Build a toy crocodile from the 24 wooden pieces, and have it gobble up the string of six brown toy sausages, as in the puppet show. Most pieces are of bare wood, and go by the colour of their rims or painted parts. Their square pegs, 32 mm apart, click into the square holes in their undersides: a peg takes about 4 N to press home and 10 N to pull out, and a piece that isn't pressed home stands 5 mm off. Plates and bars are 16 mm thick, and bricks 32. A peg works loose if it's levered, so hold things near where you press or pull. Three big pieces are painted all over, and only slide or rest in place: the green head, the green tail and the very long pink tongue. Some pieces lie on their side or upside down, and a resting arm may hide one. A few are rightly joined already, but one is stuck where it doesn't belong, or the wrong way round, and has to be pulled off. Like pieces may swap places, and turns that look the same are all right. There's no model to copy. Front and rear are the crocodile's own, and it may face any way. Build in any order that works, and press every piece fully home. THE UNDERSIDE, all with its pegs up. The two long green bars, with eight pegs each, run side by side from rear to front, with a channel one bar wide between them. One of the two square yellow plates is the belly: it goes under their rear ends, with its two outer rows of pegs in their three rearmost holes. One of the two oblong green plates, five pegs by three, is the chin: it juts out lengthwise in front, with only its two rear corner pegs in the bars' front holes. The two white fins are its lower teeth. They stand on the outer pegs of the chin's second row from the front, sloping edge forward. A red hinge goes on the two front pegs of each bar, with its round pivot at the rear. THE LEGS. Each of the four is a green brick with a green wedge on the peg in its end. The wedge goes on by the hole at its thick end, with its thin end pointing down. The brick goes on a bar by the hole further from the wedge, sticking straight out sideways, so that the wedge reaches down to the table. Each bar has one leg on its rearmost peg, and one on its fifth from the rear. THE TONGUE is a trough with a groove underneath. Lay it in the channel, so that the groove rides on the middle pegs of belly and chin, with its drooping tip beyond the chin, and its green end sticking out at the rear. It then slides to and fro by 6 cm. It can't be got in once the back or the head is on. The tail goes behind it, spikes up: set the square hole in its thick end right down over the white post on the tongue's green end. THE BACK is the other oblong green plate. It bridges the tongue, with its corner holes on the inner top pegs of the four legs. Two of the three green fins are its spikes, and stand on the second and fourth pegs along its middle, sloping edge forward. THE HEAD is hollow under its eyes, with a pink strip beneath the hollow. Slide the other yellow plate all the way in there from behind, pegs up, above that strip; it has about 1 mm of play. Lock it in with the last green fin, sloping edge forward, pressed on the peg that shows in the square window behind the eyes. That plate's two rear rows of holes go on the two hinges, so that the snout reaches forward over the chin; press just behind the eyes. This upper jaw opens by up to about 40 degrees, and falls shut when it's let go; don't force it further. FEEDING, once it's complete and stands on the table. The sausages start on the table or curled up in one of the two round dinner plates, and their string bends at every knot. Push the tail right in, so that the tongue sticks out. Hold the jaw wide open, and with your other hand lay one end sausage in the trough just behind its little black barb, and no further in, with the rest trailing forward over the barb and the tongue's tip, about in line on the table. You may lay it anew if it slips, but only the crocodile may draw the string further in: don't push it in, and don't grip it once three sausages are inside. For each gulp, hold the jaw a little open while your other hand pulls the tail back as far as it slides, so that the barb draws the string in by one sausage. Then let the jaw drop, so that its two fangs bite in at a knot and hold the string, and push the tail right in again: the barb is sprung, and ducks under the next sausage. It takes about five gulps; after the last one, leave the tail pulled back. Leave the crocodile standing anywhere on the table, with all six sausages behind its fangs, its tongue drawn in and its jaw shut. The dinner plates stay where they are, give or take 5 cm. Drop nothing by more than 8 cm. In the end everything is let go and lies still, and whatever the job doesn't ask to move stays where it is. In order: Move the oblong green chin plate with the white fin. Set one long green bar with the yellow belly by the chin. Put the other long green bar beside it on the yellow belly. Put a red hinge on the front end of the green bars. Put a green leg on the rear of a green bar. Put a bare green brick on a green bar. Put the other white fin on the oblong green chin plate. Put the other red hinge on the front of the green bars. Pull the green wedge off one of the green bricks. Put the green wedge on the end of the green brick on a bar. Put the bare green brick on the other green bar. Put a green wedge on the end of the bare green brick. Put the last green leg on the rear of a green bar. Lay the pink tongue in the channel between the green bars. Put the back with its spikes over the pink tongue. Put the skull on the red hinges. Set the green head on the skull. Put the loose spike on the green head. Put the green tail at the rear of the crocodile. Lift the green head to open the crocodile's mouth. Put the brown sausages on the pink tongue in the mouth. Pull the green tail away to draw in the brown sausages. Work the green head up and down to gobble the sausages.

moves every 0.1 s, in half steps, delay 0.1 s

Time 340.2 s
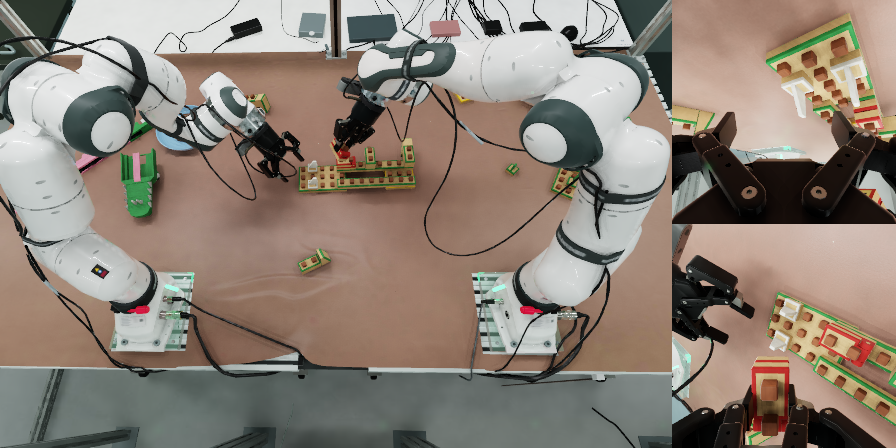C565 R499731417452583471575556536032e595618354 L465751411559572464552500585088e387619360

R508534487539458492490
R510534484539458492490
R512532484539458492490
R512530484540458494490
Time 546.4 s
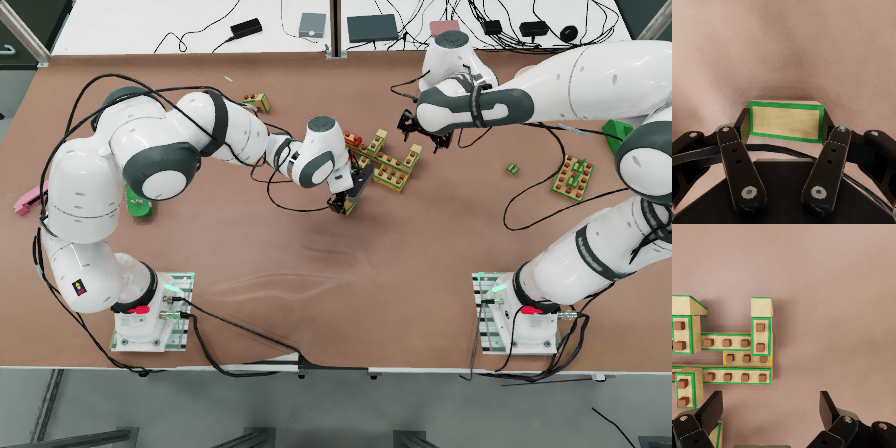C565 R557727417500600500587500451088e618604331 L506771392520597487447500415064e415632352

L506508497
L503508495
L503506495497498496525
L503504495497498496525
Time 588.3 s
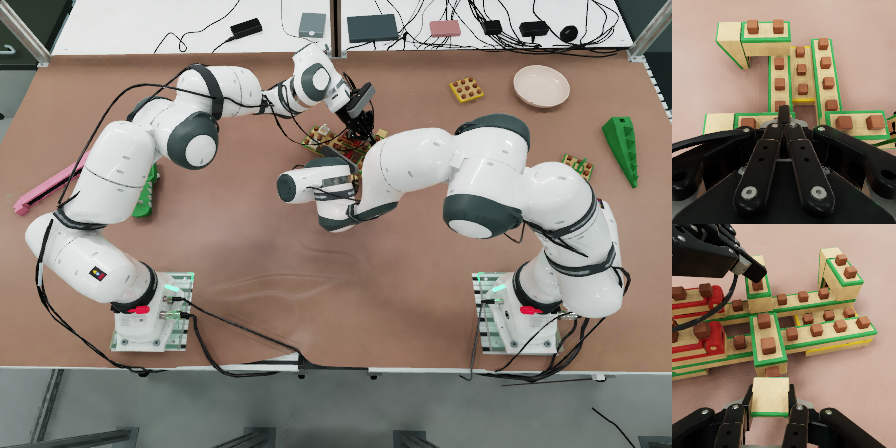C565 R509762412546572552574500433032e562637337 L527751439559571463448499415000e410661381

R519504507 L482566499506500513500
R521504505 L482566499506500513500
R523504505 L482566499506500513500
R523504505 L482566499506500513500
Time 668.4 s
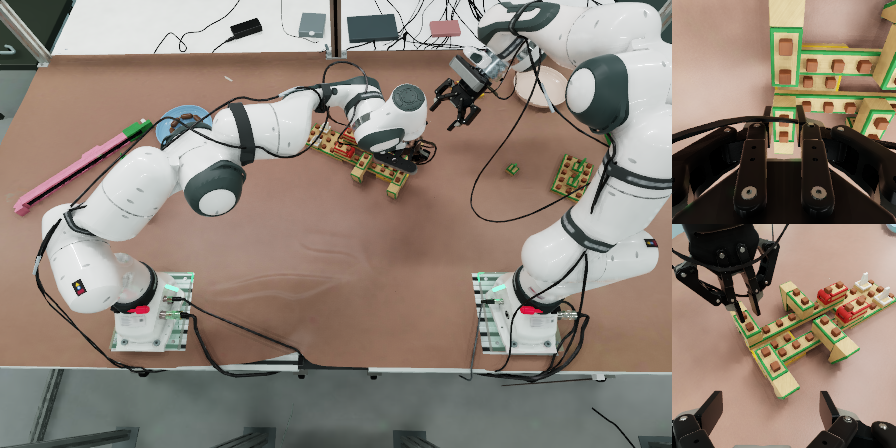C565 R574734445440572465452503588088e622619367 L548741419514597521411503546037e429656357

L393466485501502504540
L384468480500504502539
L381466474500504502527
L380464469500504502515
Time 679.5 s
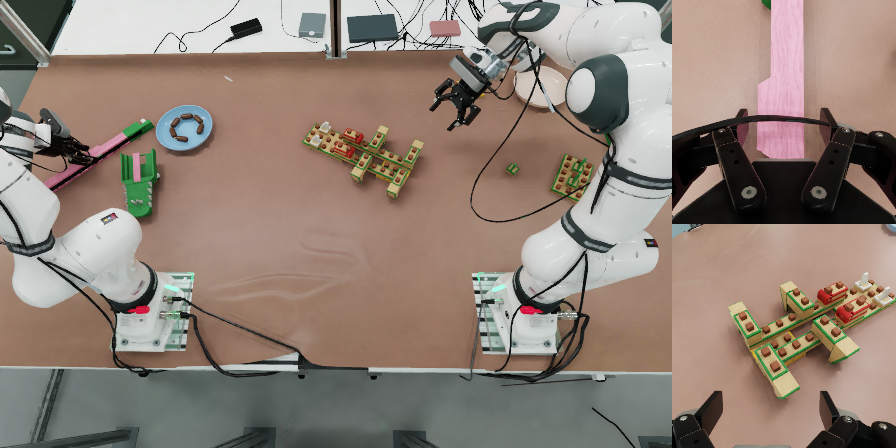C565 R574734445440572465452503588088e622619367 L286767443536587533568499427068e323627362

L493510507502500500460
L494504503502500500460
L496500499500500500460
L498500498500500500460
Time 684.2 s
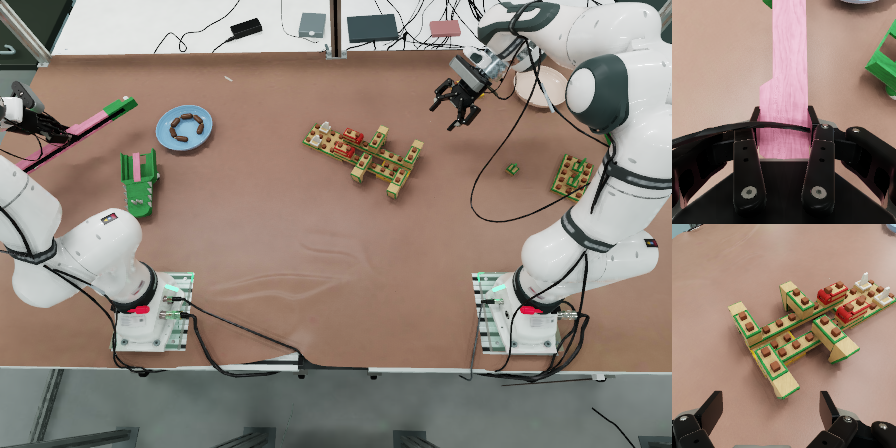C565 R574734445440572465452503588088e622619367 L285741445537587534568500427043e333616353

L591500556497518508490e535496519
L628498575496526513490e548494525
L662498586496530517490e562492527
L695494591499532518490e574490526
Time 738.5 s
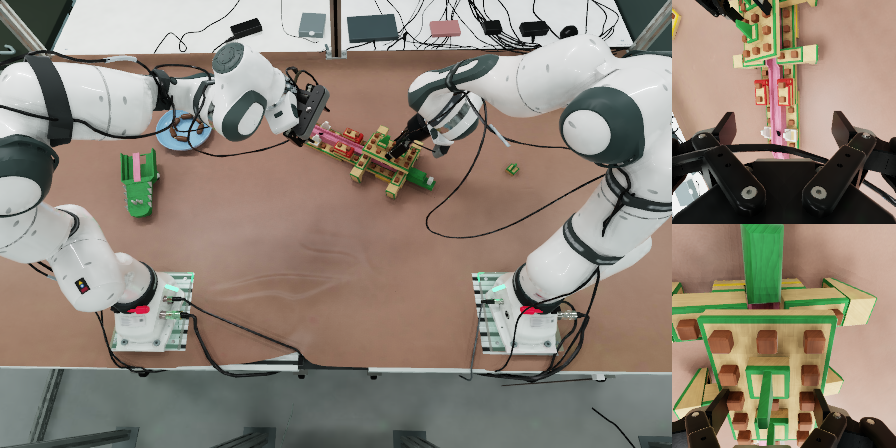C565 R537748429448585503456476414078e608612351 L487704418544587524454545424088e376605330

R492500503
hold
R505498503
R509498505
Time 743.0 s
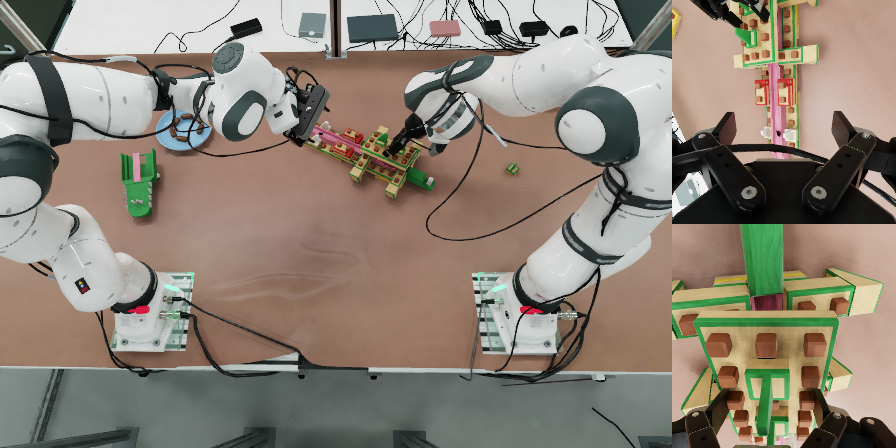C565 R537748431449586505450475417078e607613352 L487704418544587524454545423088e376605330

R502508500
R502508500
R502508500
R504510497
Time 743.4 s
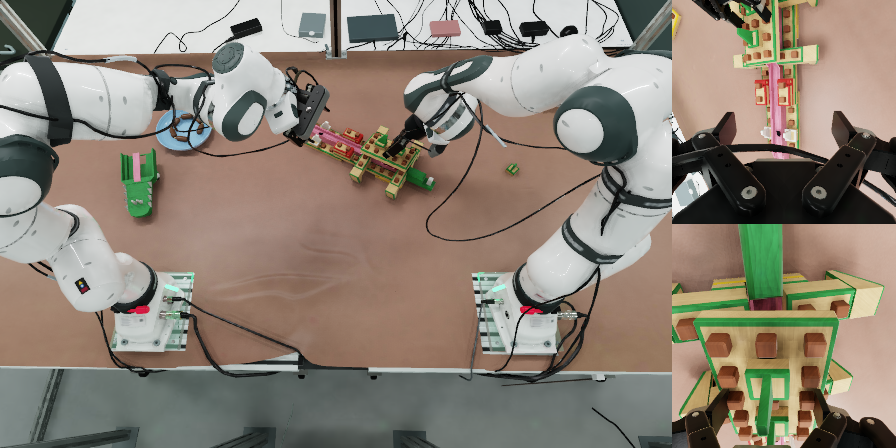C565 R537749431450586504450475417078e607613353 L487704418544587524454545423088e376605330

R504512497
R504512497
R504512497
R504510497
R504510497
R504510497
R504510497
R504510497
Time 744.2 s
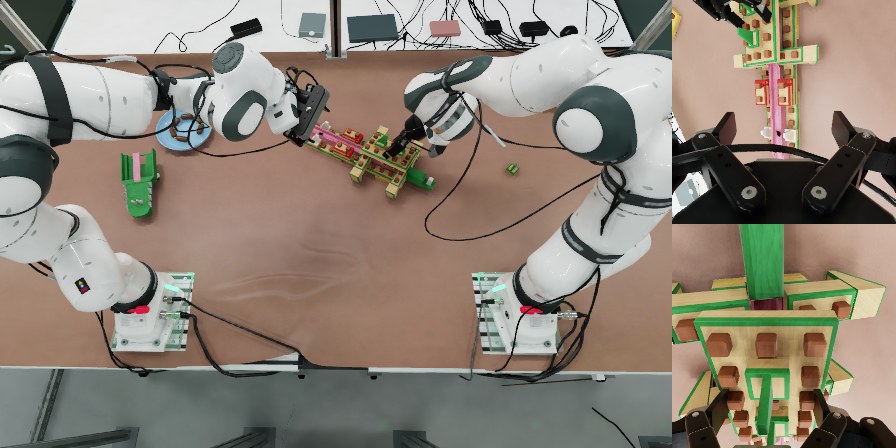C565 R537750431449586504451475417078e607613353 L487704418544587524454545423088e376605330

R504510497
R504510497
R504510497
R501508496
R499506496
R499504494
R497502492
R495502491
R494502489
R494502487
R492504483
R491504481
R489504479502500500490
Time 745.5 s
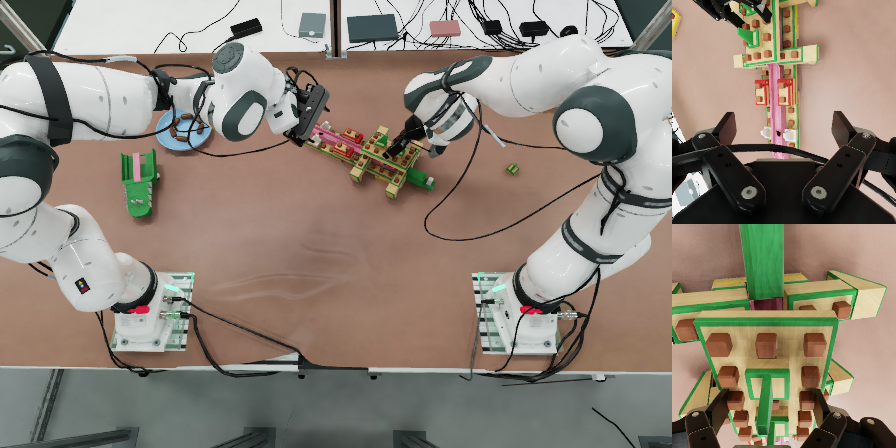C565 R537750431449586505450476417078e607613353 L487704418544587524454545423088e376605330

R489506477
R488506473502500498490
R488506473
R488506473
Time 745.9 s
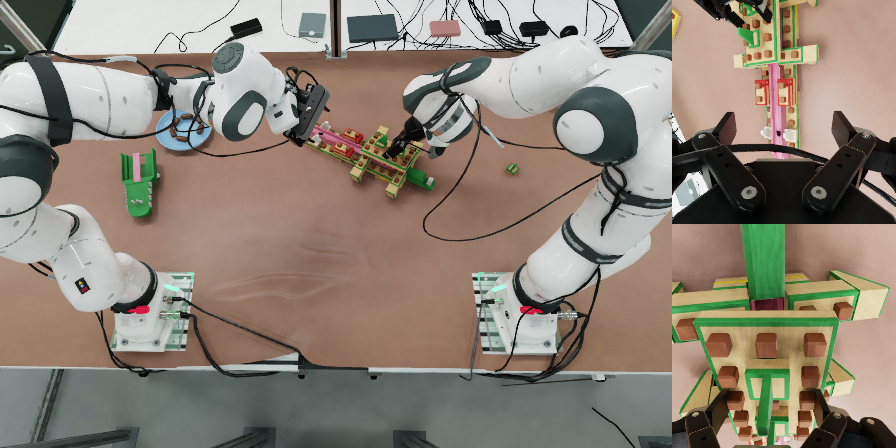C565 R537750431450586507450478416078e607613352 L487704418544587524454545423088e376605330

R488508475504498497490
R488510475511498492490
R488514475515498492490
R488514475517498490490
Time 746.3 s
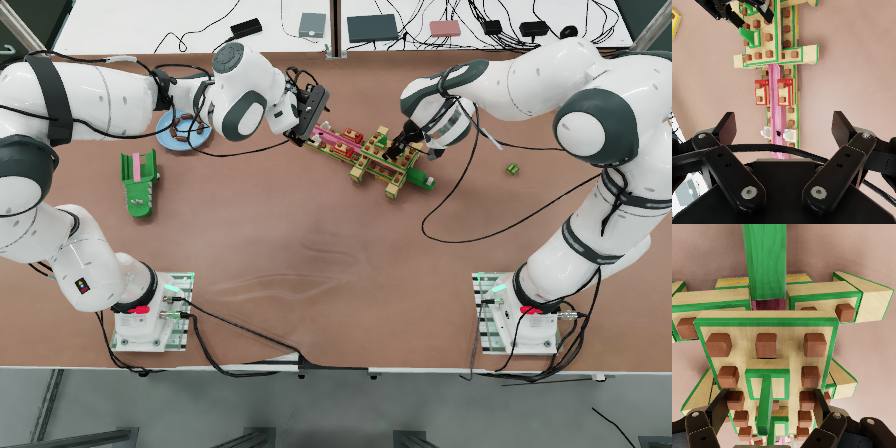C565 R537750431453587512449484415078e606613352 L487704418544587524454545423088e376605330

R488514475509498493490
R491512477
R491510477
R491510477
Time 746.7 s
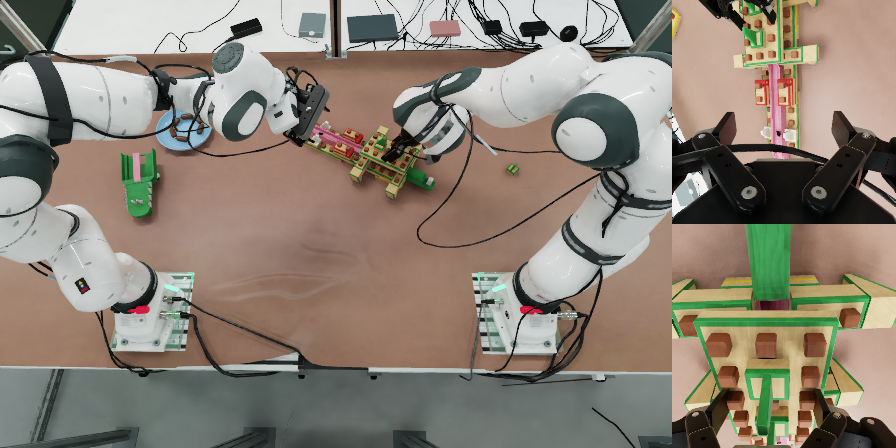C565 R537750430456588517449491414078e605613351 L487704418544587524454545423088e376605330

R491510477
R491510477
R491510477
R491510477
R491508477492498503490
R489504477491498505490
R489502477489498506490
R489498477485498508490
R486496476478498513490
R486494474472498516490
R484494470476498514490
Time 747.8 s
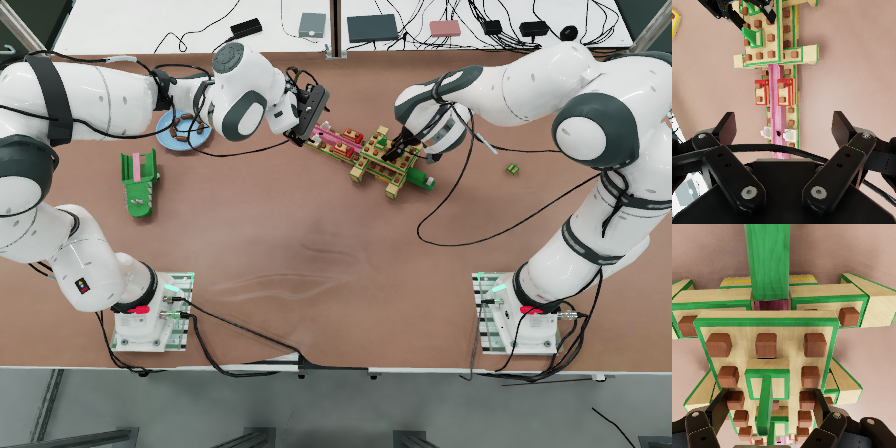C565 R537750431453587514449486415078e605613351 L487704418544587524454545423088e376605330

R481496466481498509490
R481498466484498504490
R483498466486498504490
R483498466488498504490
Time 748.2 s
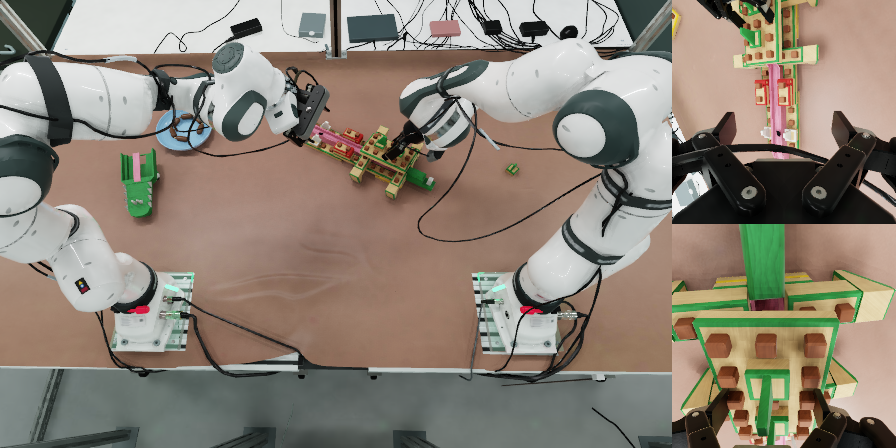C565 R536750430451587511449482416078e606613352 L487704418544587524454545423088e376605330

R484498470490496503490
R484498470490496503490
R484498470490496503490
R484498470490496503490
R484498470490496503490
R484498470490496503490
R484498470490496503490
R486498470492492501490
R487500467494486501490
R487504467500486498490
R488506469507488493490
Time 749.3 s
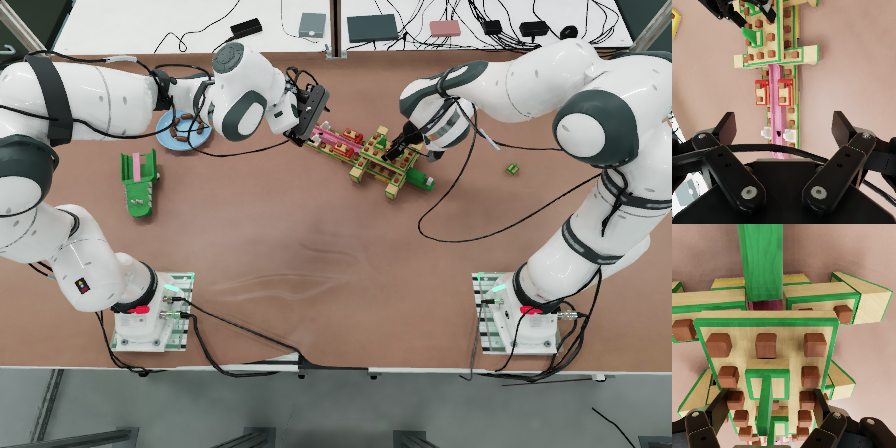C565 R536750430451587510450482415078e606613352 L487704418544587524454545423088e376605330

R490510469515490490490
R490512471518492487490
R492514475518496487490
R497514478517498490490
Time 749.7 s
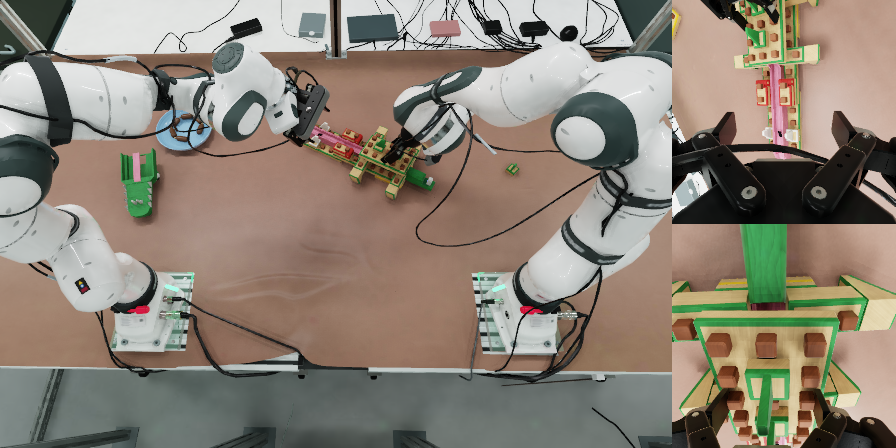C565 R536752429456588518450493414078e604613351 L487704418544587524454545423088e376605330

R499512482513500490490
R502514486509502493490
R505512489
R505512491
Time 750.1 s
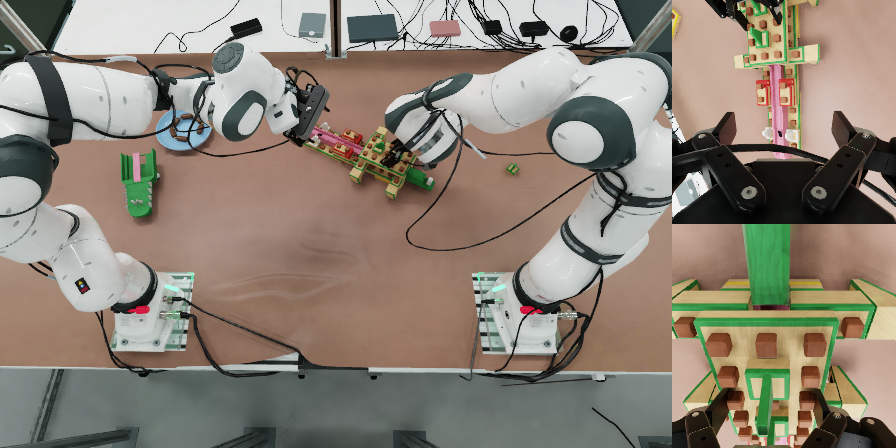C565 R536752429460588525450502413078e602614351 L487704418544587524454545423088e376605330

R507512495496502501490
R508512497494502501490
R508512497494502501490
R508512497494502501490
R508512497494502501490
R508512497494502501490
R508512497494502501490
R508512497494502501490
R508512497494502501490
R508512497494502501490
R508512497494502501490
R508512497494502501490
R509520493492500499490
R510526488492500499490
R512532484490500497490
R512538482490500497490
R515544480486500498490
R517550475484500498490
R518558473480500499490
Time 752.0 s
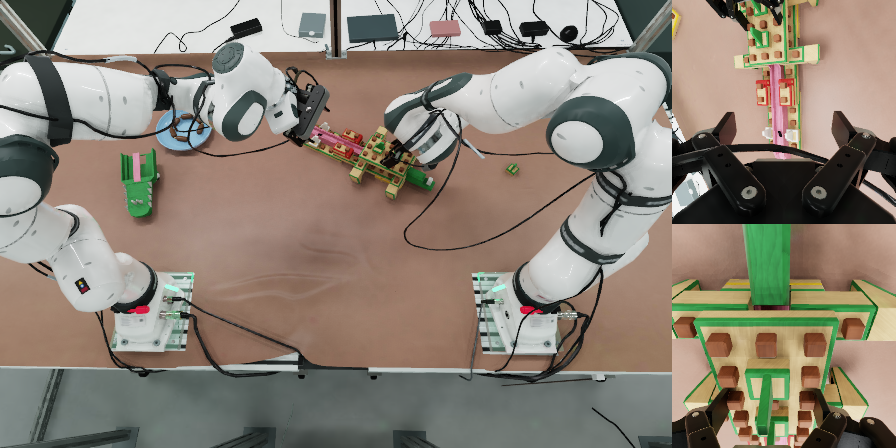C565 R536753429460589524450501413078e602614352 L487704418544587524454545423088e376605330

R520562471478498499490
R520562471479498497490
R522566469485498492490
R521568465492498489490
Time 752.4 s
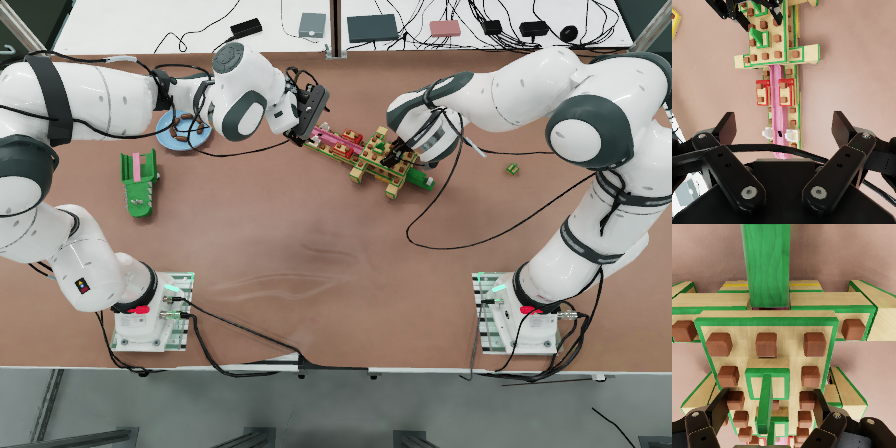C565 R536754429459589521450498413078e602614352 L487704418544587524454545423088e376605330

R523572462498498484490
R523572462498498484490
R525574462490500489490
R525576462483498492490
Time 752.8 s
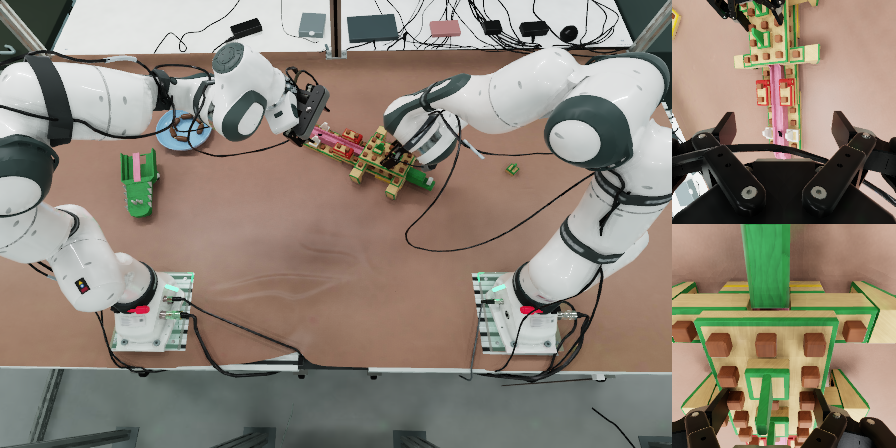C565 R536754429461589524450501413078e602614352 L487704418544587524454545423088e376605330

R525576462483498492490
R525576462483498492490
R525576460485498492490
R525576460485498492490
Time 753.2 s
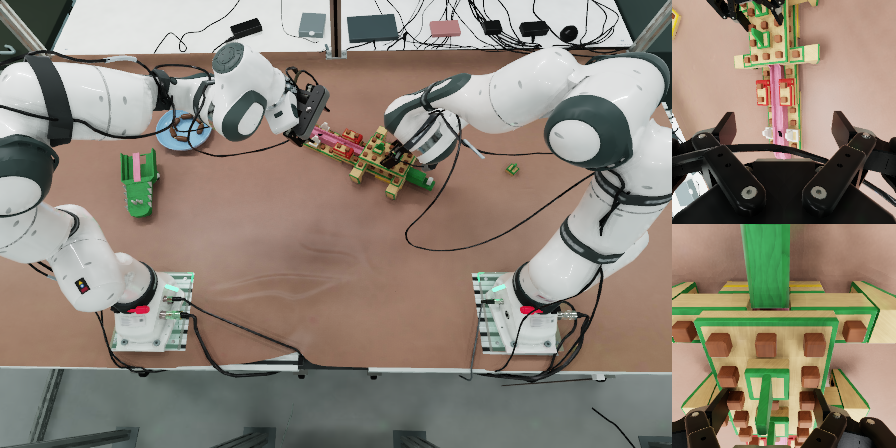C565 R536754429460589523450500413078e602614352 L487704418544587524454545423088e376605330

R525576460485498492490
R525576460485498492490
R525576460485498492490
R525576460485498492490
R525576460485498492490
R525576460485498492490
R518556471489498493490
R513534480491500495490
R507514491496500499490
R500494500500500500490
R504494485500486500490
R506494473500470500490
R508494458500456500490
R513494448500446500490
R522494440500442498490
R531494435500446498490
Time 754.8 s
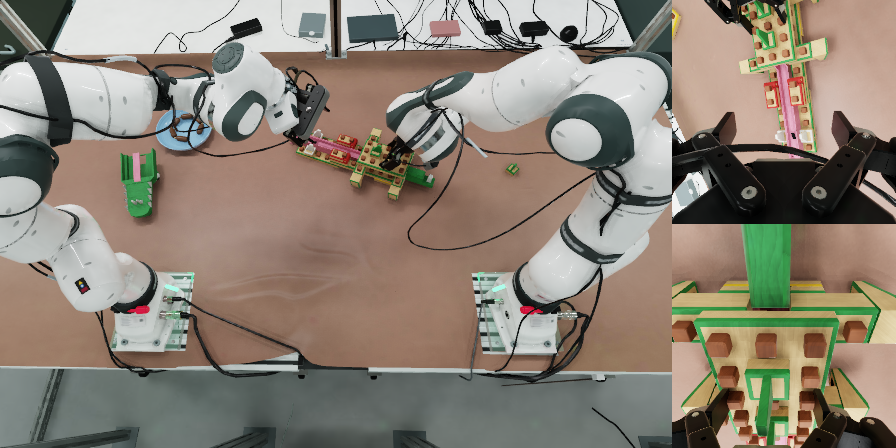C565 R533754426456588516466501406078e603614352 L487704418544587524454545423088e376605330

R536494438499454496490
R540494440499460496490
R540494442497462496490
R538494442497464496490
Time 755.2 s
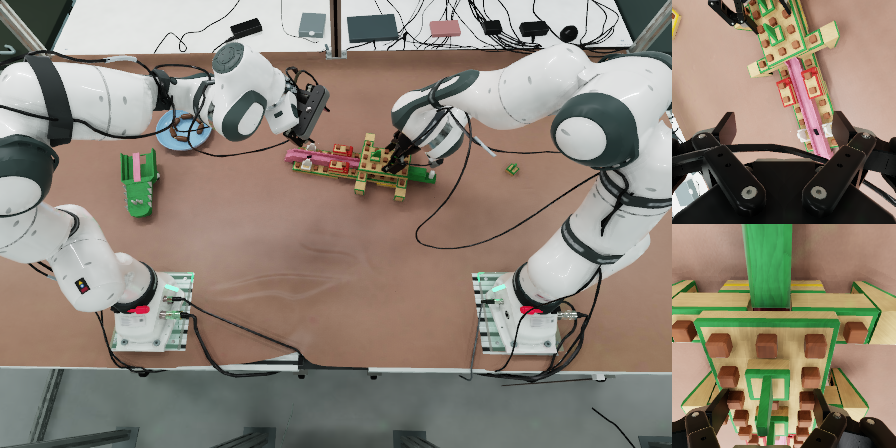C565 R534753423453588509482501402078e605613351 L487704418544587524454545423088e376605330

R538494440497464496490
R537494444499470496490
R535494451499476496490
R534494455497482496490
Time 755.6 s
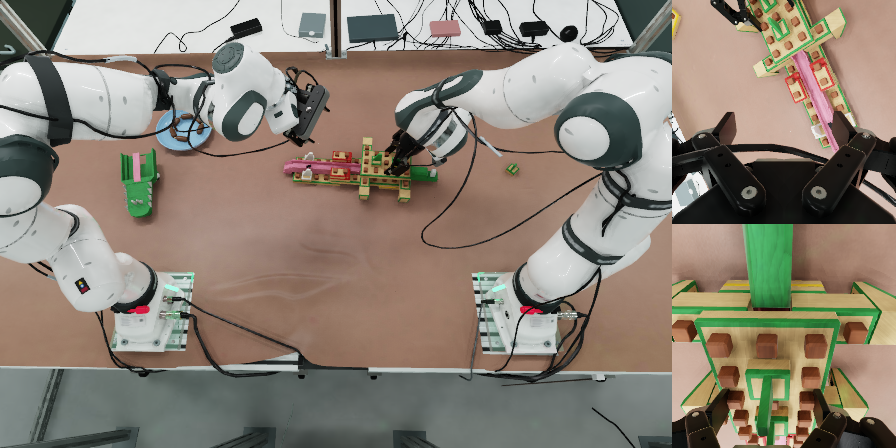C565 R535753421453588505491501400078e605612351 L487704418544587524454545423088e376605330

R534494457497484496490
R533494459497484496490
R533498461497488496490
R531500463497490496490
R531500465497490496490
R531500463497490496490
R531500463497490496490
R531500463497490496490
R531500465497490496490
R531500463497490496490
R531500465497490496490
R531500463497490496490
R531500463497490496490
R531500463497490496490
R516500482498494498514
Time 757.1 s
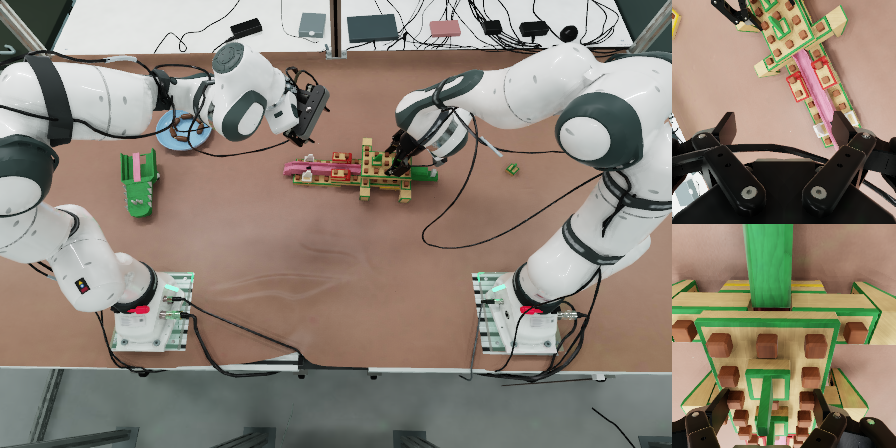C565 R535753420453588505492501400078e606612351 L487704418544587524454545423088e376605330

R500500500500500500511
R506490499500500500511
R510480499500500500507
R518462497
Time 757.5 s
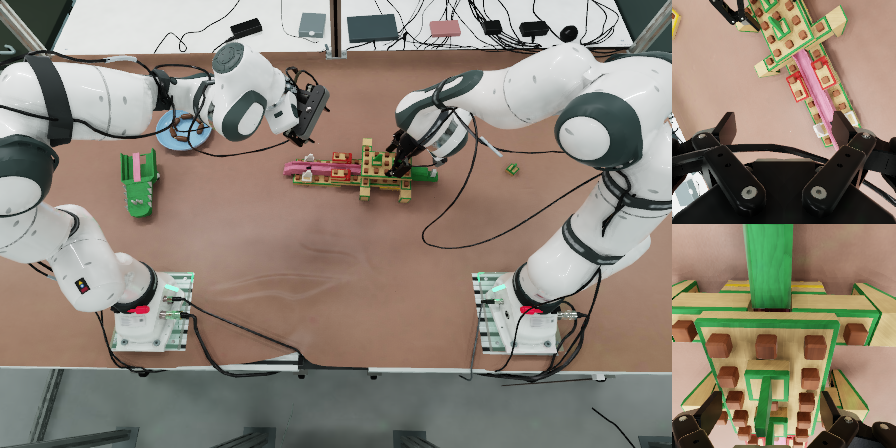C565 R535754420453588505492501400088e606612350 L487704418544587524454545423088e376605330

R526446496
R528410496
R531380488
R529356480
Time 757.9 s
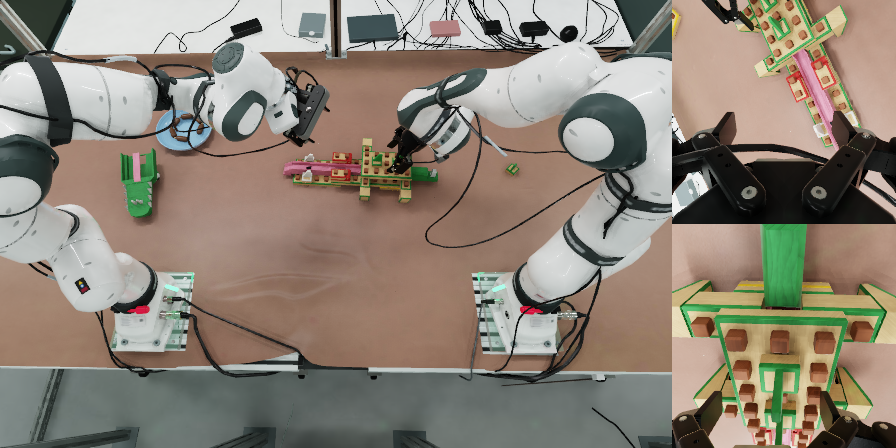C565 R536748423453588506492503400088e608610346 L487704418544587524454545423088e376605330

R533346473
R532382469
R532426467
R530466467
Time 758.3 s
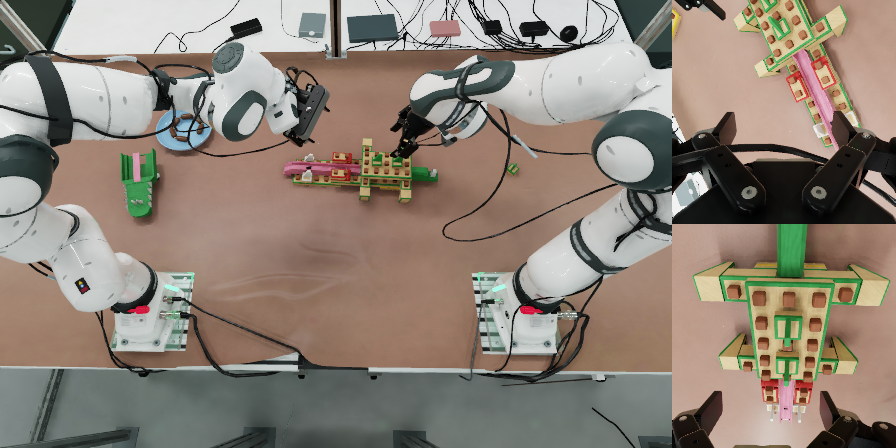C565 R537730423451587507492504400088e614606337 L487704418544587524454545423088e376605330

R526490472493500495500
R523496477493500495500
R520492481493500497500
R516488486
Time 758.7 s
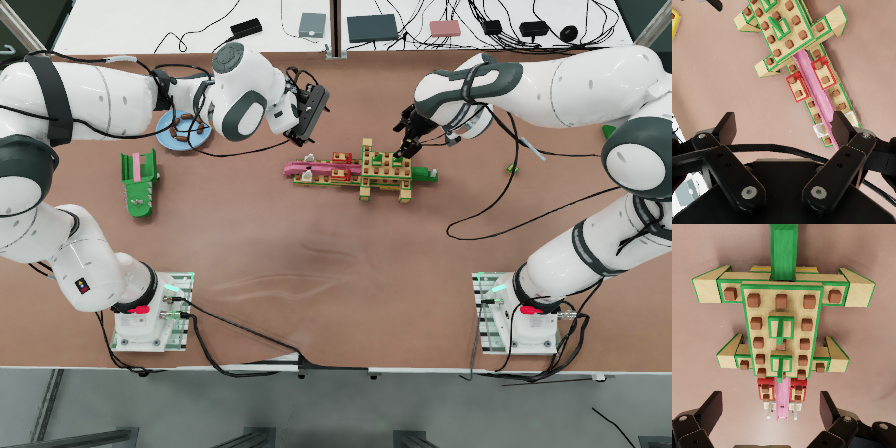C565 R538730421452588505492502400088e615605333 L487704418544587524454545423088e376605330

R513486490
R507486493
R503492493
R499496496
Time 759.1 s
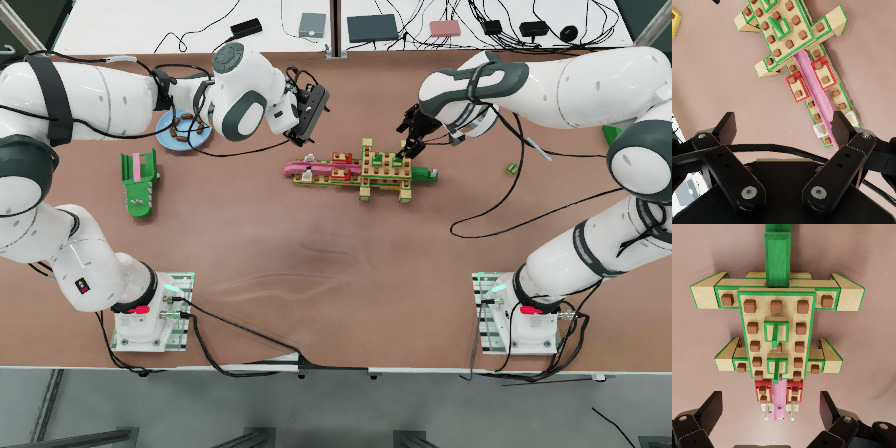C565 R540728420452588505492501400088e616604332 L487704418544587524454545423088e376605330

hold
R496504501
R494504503
R494504503
R494504503
R496504503
R497504505
R497504505
R497504505
R497504505
R497504505
R497504505
R497504505
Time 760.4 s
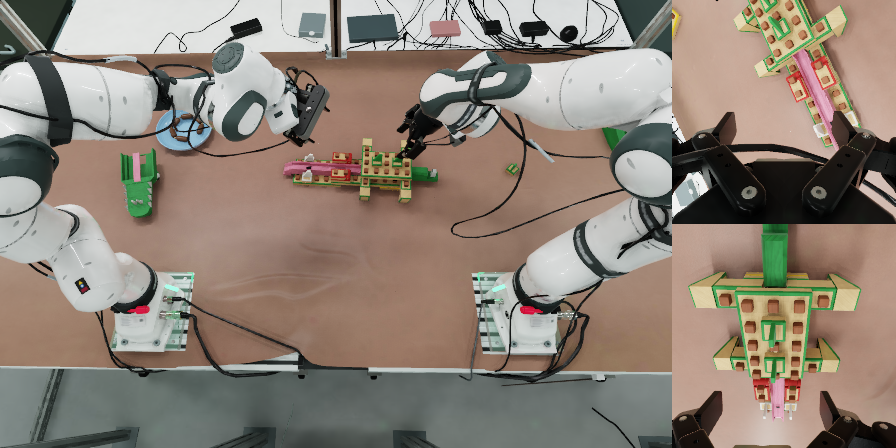C565 R540728419453588504492501400088e617604331 L487704418544587524454545424088e376605330

R497502505
R497500507
R497498507
R499498504
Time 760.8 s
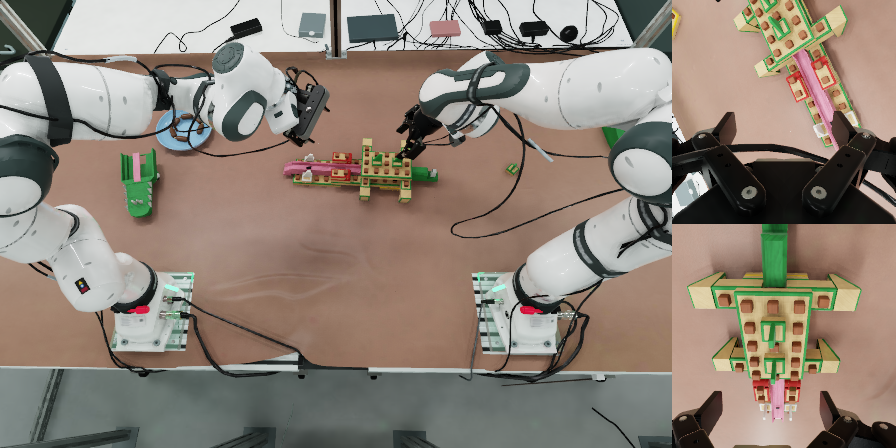C565 R540729420453588504492501400088e616604331 L487704418544587524454545424088e376605330

hold
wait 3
R501500504e498500502
R496498517502498500500e496502513
R491494538502494500500e492506527
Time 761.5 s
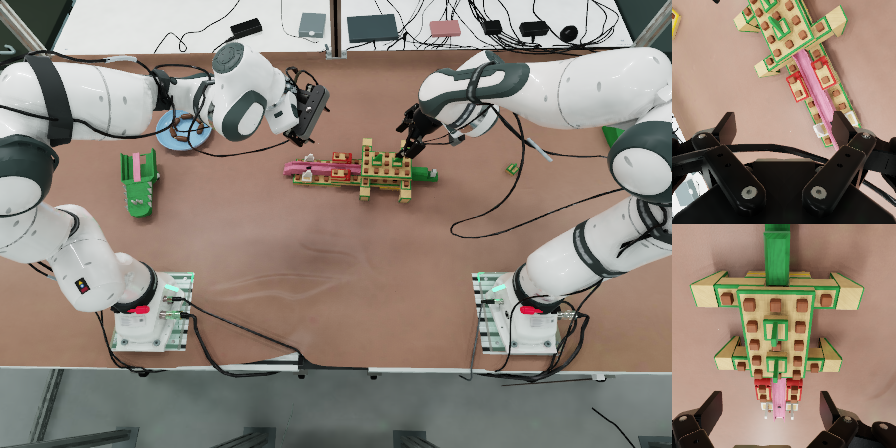C565 R540728420452588505492501400088e616605332 L487704418544587524454545424088e376605330

R487492564504488499500e487512548
R487492593504484499500e482518571
R490496617502480498500e479528592
R499500637502478498500e477538610
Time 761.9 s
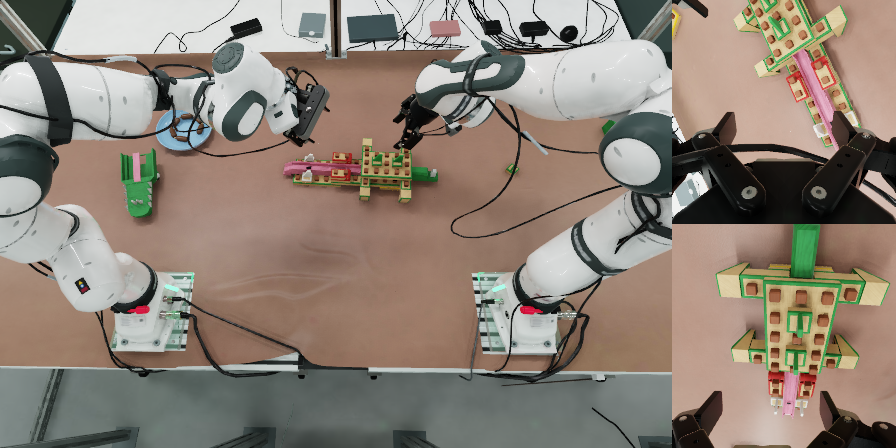C565 R537726431453588506497505400088e614607339 L487704418544587524454545424088e376605330

R512508658503474495500e479548624
R531516673505472493500e482560632
R550526683505472489500e487572639
R571536688504472487500e494584640
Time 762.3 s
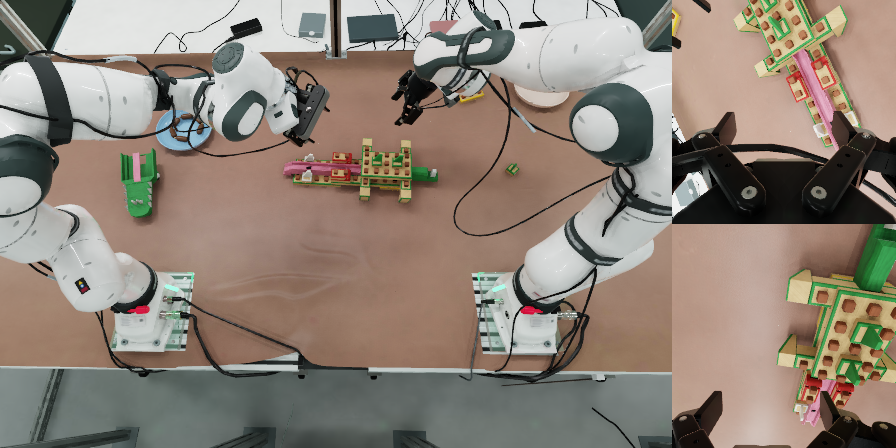C565 R541727454457590505507508401088e612613355 L487704418544587524454545424088e376605330

R593546689506472483500e500596639
R617556685505474479500e507606634
R638564676505474475500e514614627
R653568664502476473500e519620619
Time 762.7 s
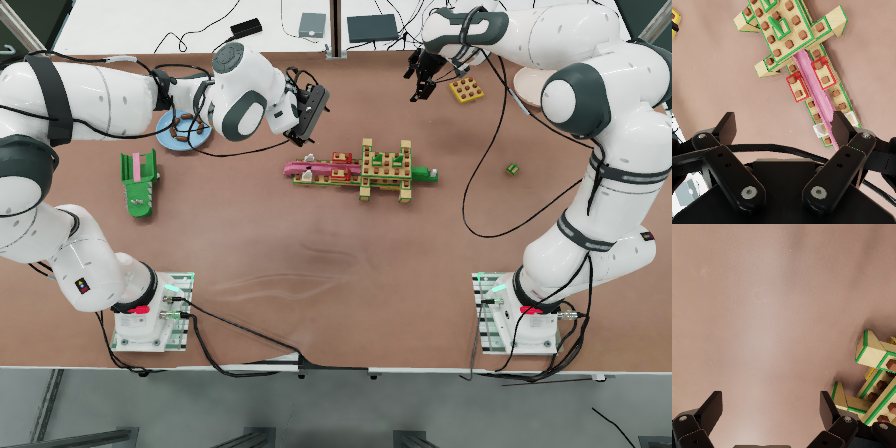C565 R559735482466594504518511402088e613626373 L487704418544587524454545424088e376605330

R666570648500478472500e523626608
R674570631500480472500e528628595
R675568610498482470500e530626583
R670562591498484470500e530620570
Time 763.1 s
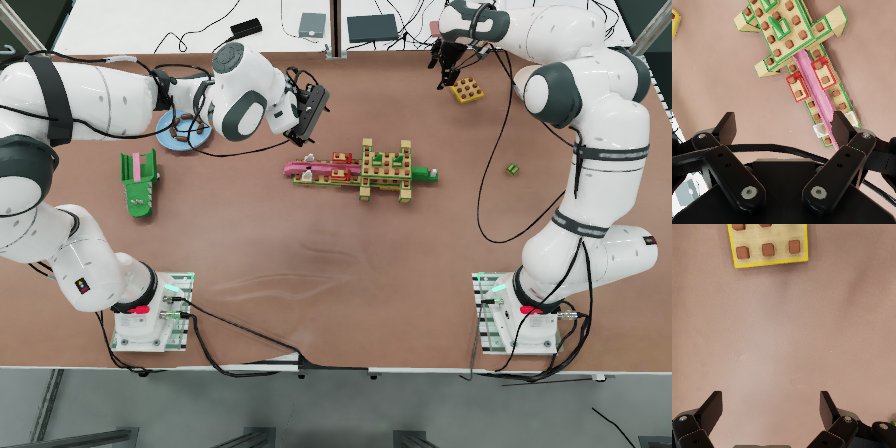C565 R586746502481598503526508404088e617642387 L487704418544587524454545424088e376605330

R658554573496486472500e528612557
R641544557496486474500e525602545
R619534542495488477500e519588536
R593522529495490480500e514572526
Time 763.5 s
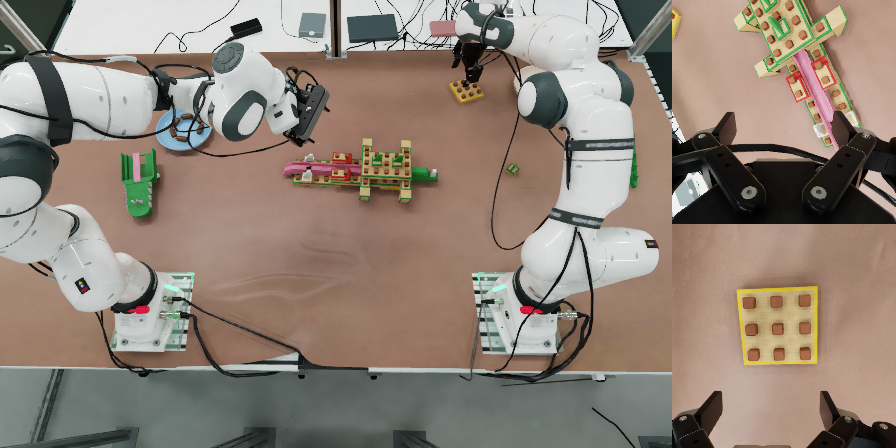C565 R610756511494600502530503405088e622656394 L487704418544587524454545424088e376605330

R561510518496490486500e508552517
R532500510497492492500e501532510
R514492502497492494500
R508488497495492495500
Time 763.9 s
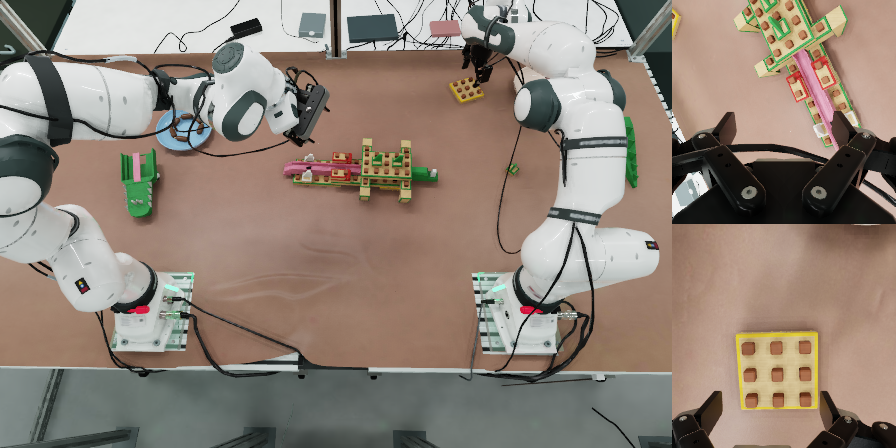C565 R617758514498600502530502405088e624662397 L487704418544587524454545424088e376605330

R505488495495492497500
R505488495495492497500
R505492495497492496500
R505494495497492496500
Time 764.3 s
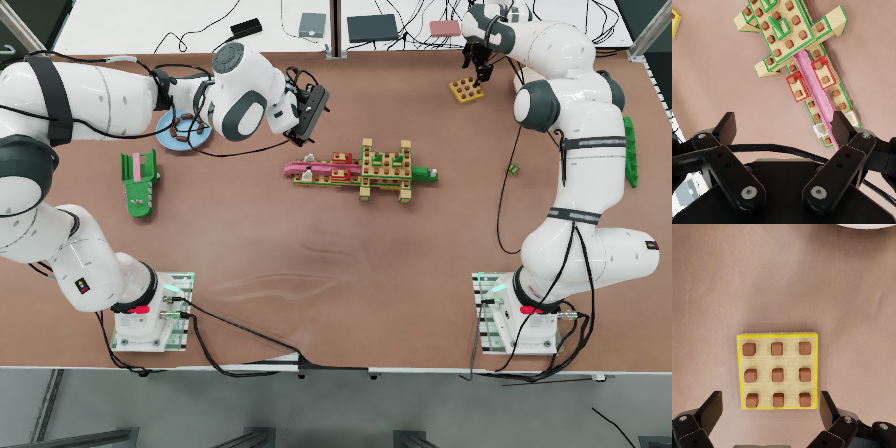C565 R617757514498600501532501405088e624663397 L487704418544587524454545424088e376605330

R504496497497494496500
hold
hold
hold
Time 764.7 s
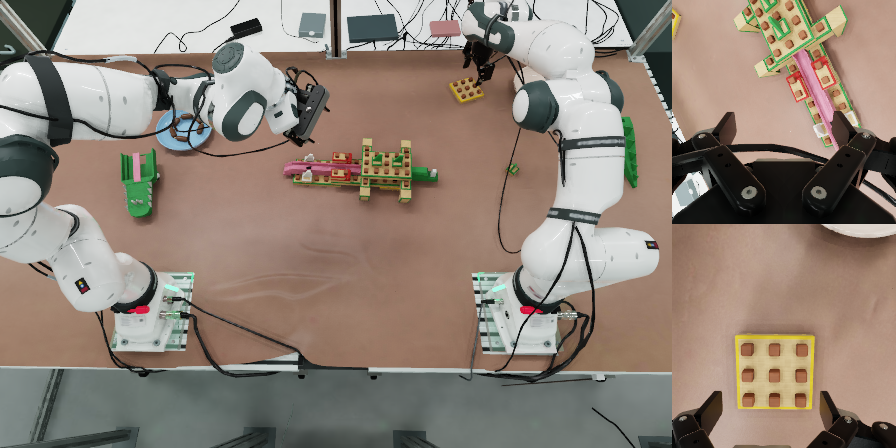C565 R617757513500600499534499406088e623663397 L487704418544587524454545424088e376605330

hold
hold
hold
hold
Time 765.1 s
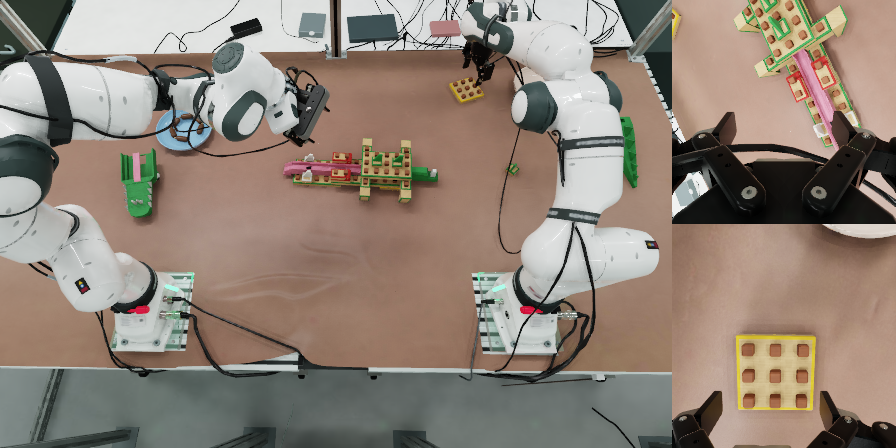C565 R617757514500600499534499406088e623664397 L487704418544587524454545424088e376605330

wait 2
R502522498
R504544499
R504564499
R503576504
R501568508
R501556510
